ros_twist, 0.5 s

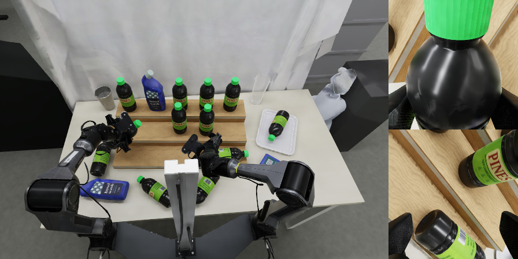R 287 -101 179, 70 -5 -72, 54 -63 56, 87. L 369 232 190, 55 -17 -82, -78 -46 -43, 65. Camera -159 -22 976, 56 -4 -83, -6 -100 0

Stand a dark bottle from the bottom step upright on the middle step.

right_twist: {linear: {x: -0.066, y: 0.004, z: -0.033}, angular: {x: -0.42, y: 0.21, z: 0.54}}
right_gripper: {position: 0.088}
left_twist: {linear: {x: 0.046, y: 0.023, z: 0.039}, angular: {x: -0.41, y: -0.34, z: 0.54}}
left_gripper: {position: 0.038}
